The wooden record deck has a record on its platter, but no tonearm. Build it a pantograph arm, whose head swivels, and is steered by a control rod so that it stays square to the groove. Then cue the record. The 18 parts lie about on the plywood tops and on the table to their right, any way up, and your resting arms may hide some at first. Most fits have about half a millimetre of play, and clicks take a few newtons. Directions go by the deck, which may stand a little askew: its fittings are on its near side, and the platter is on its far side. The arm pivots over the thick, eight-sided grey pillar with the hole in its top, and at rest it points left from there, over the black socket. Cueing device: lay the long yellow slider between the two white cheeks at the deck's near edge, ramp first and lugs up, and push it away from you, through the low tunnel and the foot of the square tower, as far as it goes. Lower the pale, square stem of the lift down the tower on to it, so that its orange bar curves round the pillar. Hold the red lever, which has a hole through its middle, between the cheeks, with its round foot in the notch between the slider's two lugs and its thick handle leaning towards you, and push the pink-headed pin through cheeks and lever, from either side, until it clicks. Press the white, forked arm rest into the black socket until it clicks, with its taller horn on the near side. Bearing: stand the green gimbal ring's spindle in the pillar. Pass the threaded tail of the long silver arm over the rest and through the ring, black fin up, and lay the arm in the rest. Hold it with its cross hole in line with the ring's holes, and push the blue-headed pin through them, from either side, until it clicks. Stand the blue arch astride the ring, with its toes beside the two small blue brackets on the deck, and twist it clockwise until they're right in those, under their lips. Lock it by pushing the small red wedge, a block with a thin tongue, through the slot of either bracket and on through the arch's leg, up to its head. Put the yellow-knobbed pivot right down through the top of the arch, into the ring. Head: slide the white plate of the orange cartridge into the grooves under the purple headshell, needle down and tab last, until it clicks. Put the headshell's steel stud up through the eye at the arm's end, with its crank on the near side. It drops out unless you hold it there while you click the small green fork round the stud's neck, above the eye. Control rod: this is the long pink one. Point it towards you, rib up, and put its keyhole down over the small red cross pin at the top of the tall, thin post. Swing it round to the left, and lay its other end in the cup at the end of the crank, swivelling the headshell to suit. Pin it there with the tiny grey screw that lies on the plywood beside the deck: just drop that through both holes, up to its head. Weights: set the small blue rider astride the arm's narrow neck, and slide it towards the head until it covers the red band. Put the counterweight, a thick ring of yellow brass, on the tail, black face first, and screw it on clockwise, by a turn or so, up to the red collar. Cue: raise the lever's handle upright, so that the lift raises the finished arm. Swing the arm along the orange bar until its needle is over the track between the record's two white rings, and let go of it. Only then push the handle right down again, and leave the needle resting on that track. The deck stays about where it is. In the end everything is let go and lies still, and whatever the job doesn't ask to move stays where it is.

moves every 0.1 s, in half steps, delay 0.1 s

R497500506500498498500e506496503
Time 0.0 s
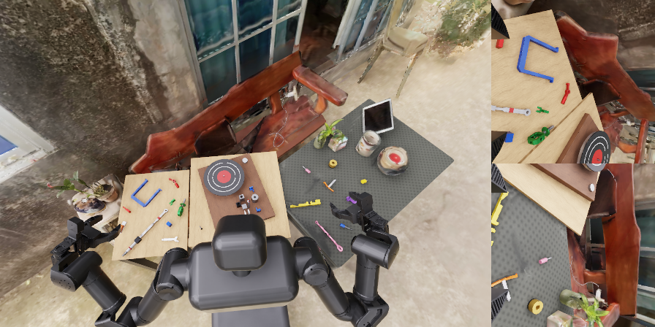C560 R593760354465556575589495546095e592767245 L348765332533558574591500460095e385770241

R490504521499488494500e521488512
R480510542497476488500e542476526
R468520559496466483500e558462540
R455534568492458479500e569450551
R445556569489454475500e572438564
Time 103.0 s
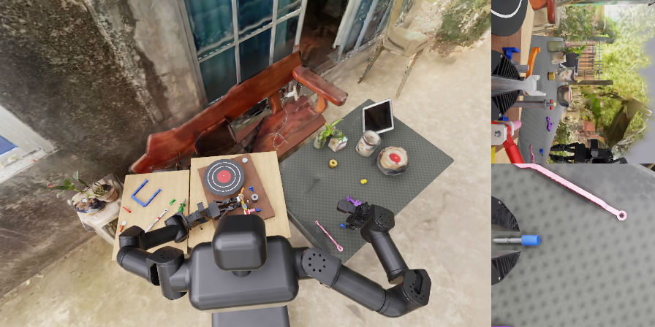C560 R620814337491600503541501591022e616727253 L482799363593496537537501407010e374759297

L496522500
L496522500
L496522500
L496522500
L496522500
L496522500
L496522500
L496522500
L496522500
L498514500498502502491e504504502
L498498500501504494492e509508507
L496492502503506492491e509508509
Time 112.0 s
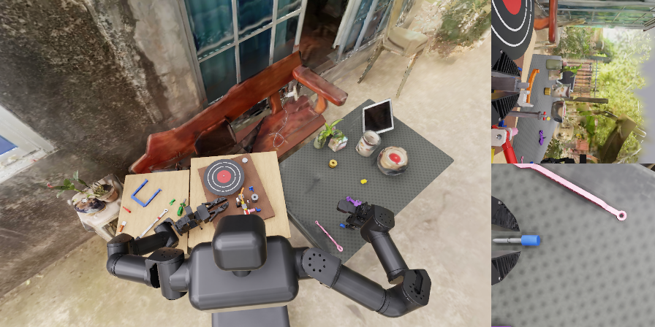C560 R620814337491600503541501591022e616727253 L461796362583495556556492417018e366750284

L365520464477450506500e464434416
L379512461479456508500e471428433
L407506466483466508500e481436454
L446502476489480505500e489458475
L479500488496492502500e497484490
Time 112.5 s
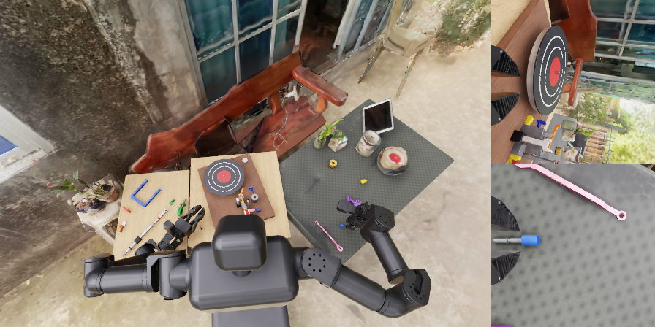C560 R620814337491600503541501591022e616727253 L435798355559510580580486442018e359737270

L496500496
hold
hold
hold
L484506498498494504500e498492496
L446520493489480509500e495472489
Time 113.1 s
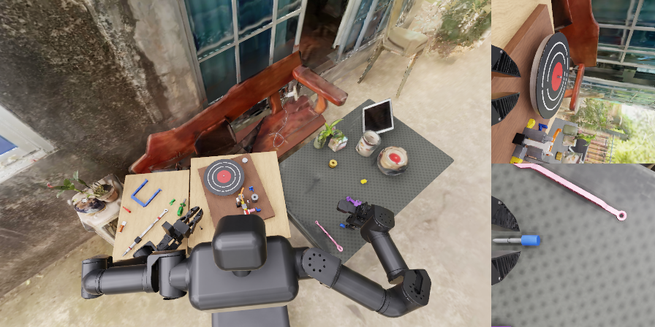C560 R620814337491600503541501591022e616727253 L433799354556511582583486445018e359733268

L404538480478464518500e492448483
L377546465473456525500e491430485
L376542453473460527500e494426495
L398530455477468526500e497434506
L437518467484480516500e499458508
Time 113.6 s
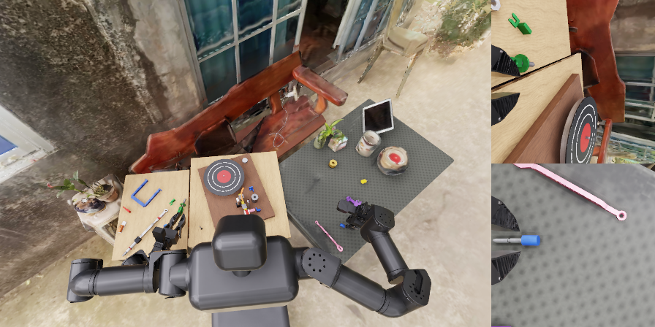C560 R620814337491600503541501591022e616727253 L406807348524534591597496476018e357722266

L480508484493492505500e500482504
L496502496
hold
hold
hold
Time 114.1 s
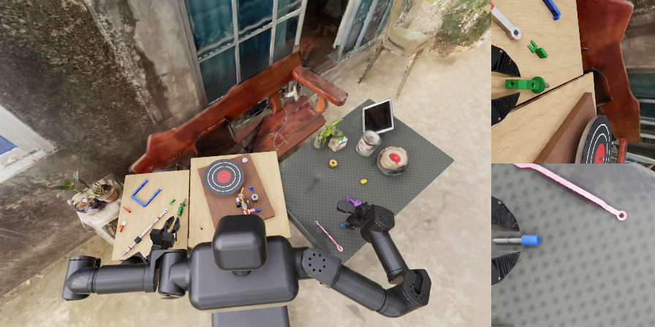C560 R620814337491600503541501591022e616727253 L401808345516540590598500482018e357718267

L501510508498502500516
L502518516498502500516
L502520522500502500512
L502510516502502500505
L500510518
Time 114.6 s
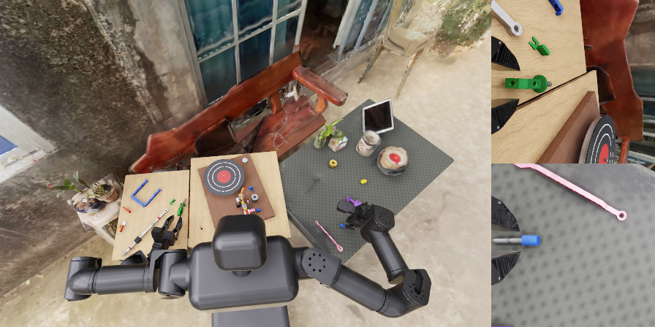C560 R620814337491600503541501591022e616727253 L402811347518540590598499481033e357720267

L502516522
L503516526
L500508516
L500506516
L502508518498502500500
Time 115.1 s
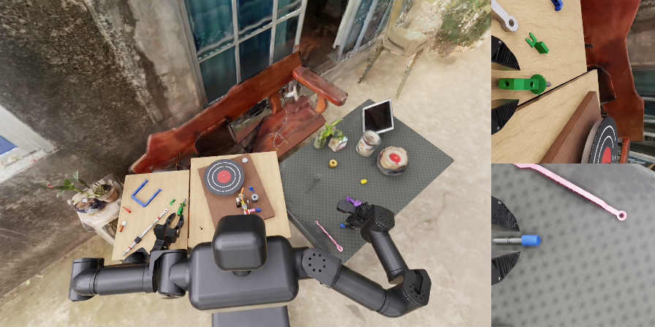C560 R620814337491600503541501591022e616727253 L402815351518540590598500481034e357724267

L504508522
L502504518
L501504514
L501502512
L499500508502500502467
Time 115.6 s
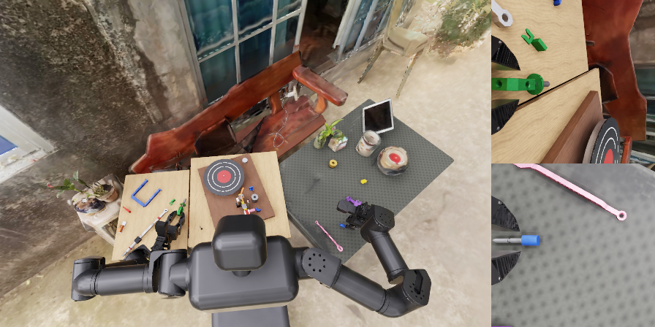C560 R620814337491600503541501591022e616727253 L403816355519541589598499480034e357726267

L500500504502500500467
L498500504500500500476
L500500502500500500488
L500500502500500500487
L500500502500500500487
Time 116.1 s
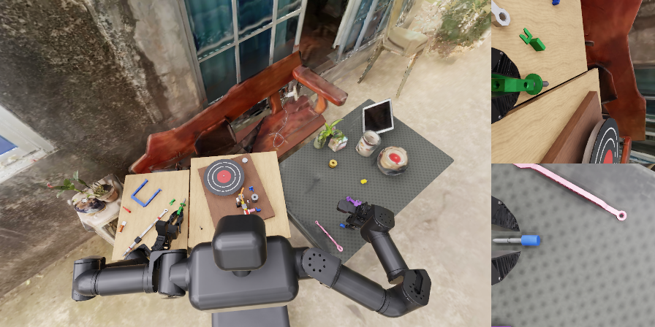C560 R620814337491600503541501591022e616727253 L403816355519541589598499480014e357726267

L498488502
L498476502
L500474502
L502472504
L500470504
L500474504
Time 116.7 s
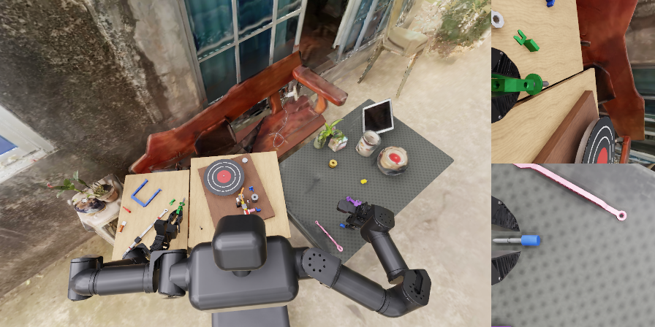C560 R620814337491600503541501591022e616727253 L403811355519541589598499480014e357722267

L500484504
L500492504
L500496504
L500496504
L500496504
L500496504
L500496504
L500496504
hold
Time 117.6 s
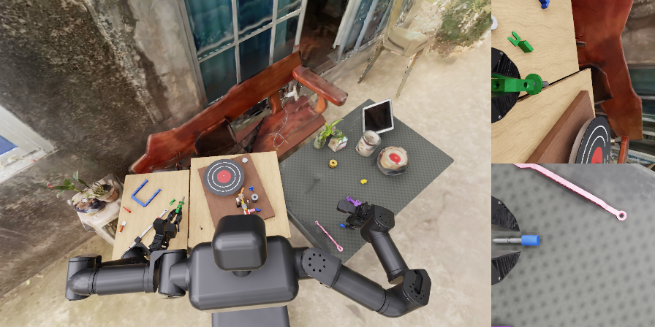C560 R620814337491600503541501591022e616727253 L403809355519541589598500480014e357720267

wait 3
L527490509504508496490e500508500
L596458528517530490490e500528500
L673418542530556483490e504552504
L715388536540574482490e505564515
L712378514544578486490e508566525
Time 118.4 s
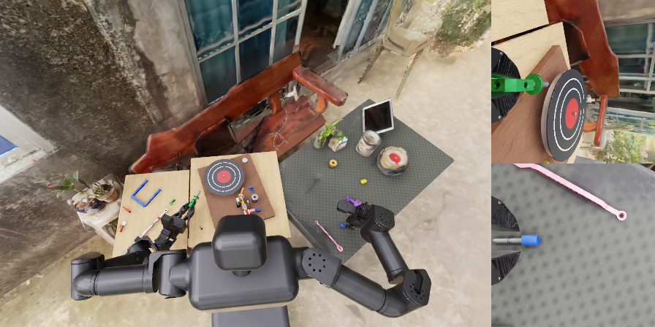C560 R620814337491600503541501591022e616727253 L434795361554521581584497445014e358727269

L670394493539566494490e509554531
L605430491528542499490e507532527
L543474494512516499490e503514514
L508498499
L498506500
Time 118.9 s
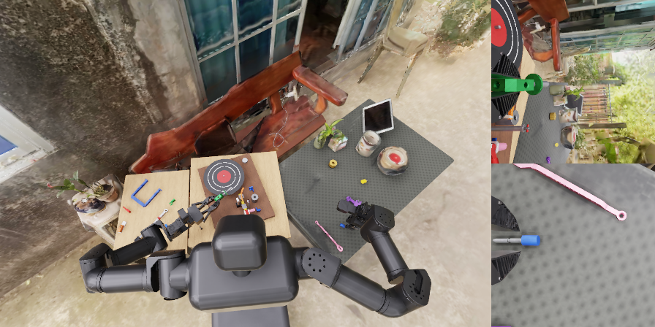C560 R620814337491600503541501591022e616727253 L458779360578504562562508422014e359736273

hold
hold
hold
hold
L508500497500504502490e500502502
L527498493504512502490e503510508
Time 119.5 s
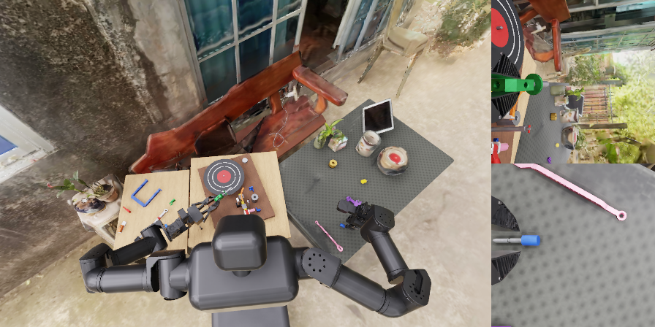C560 R620814337491600503541501591022e616727253 L458780360578505562561508422014e359736274

L555494490510522505490e508526521
L580494484513534507490e512538535
L595494478519542512490e519542548
L607496473524550517490e526546563
L614502467526556523490e532544580
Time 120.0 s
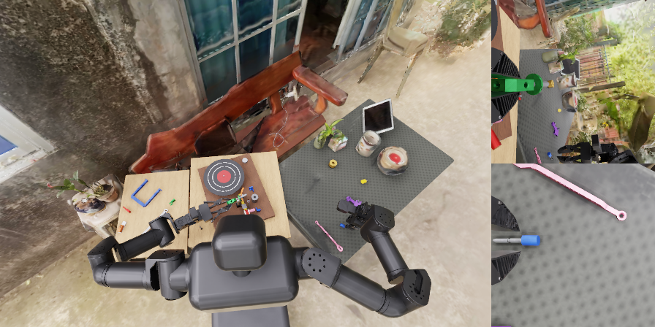C560 R620814337491600503541501591022e616727253 L477780354592506538535522409014e362743282

L610508467529560529490e541536595
L602514468535562536490e549524606
L589522479536560542490e558508617
L571526491537558550490e566490621
L554526506540554556490e574470620
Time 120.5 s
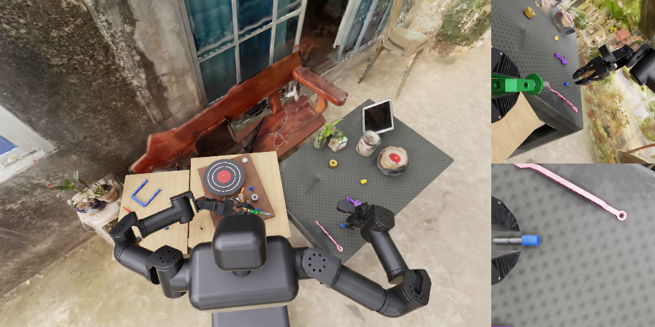C560 R620814337491600503541501591022e616727253 L504786345591540485465548420014e377748309

L536520524542546559490e579452615
L518512538542540563490e582436605
L505500553542532563490e585426593
L498484560542524561490e584418579
L492472561540516556490e580416562
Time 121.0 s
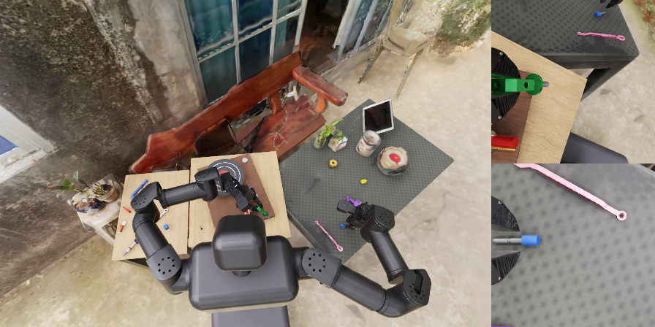C560 R620814337491600503541501591022e616727253 L507790352552583481420539454014e394737333

L490462557537512550490e576418548
L489458553532506543490e567426533
L490460543527502535490e556440522
L495466530520500524490e541454512
L496480518511500513490e523472506
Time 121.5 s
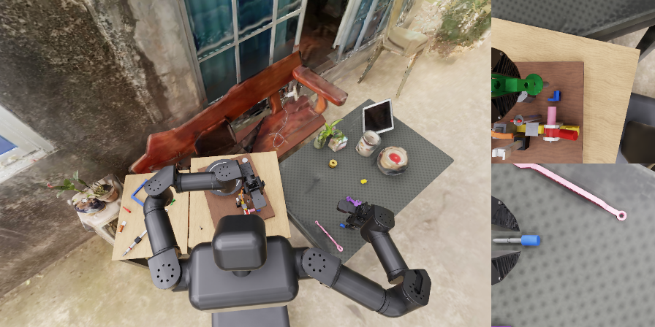C560 R620814337491600503541501591022e616727253 L504780365513599506406514469014e411719343

L497492508505500507490e510490503
L498500504
hold
hold
hold
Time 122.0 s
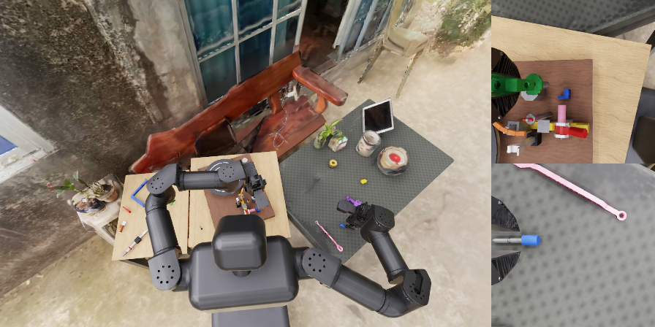C560 R620814337491600503541501591022e616727253 L504779366510599508406512469014e414716344

hold
L497504508505498507490e512500503
L490512521518496524490e537498508
L489512529527496535490e557496512
L496506522521498526490e549494509
L499500510509498511490e522496502
L498498504
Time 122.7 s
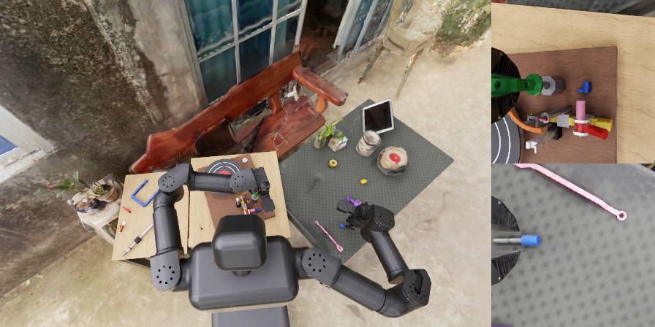C560 R620814337491600503541501591022e616727253 L502781371490597523406498467014e423716345

hold
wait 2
L498502502502500500505
L498506502
L498506500
Le500486500
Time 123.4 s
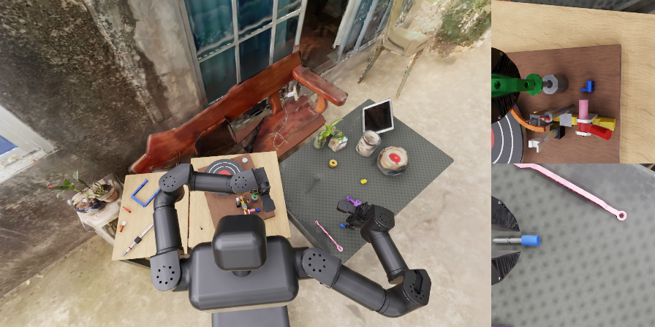C560 R620814337491600503541501591022e616727253 L502781371490597524406498467014e423716345

L500510498e500482500
L498514500
L500518498
L500516498
L500518500
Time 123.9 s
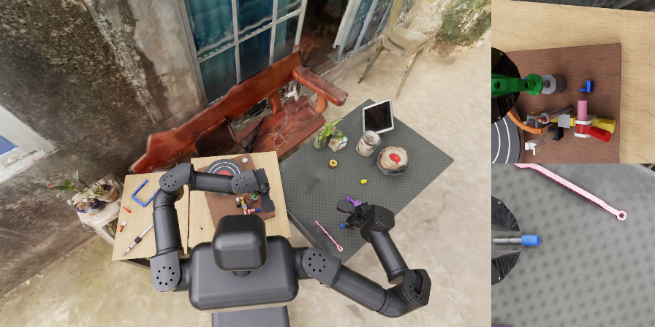C560 R620814337491600503541501591022e616727253 L502783371490597524406498467014e423714345

L500518500e502490500
L500516500e502488500
L498510500
L500510500
L500510500
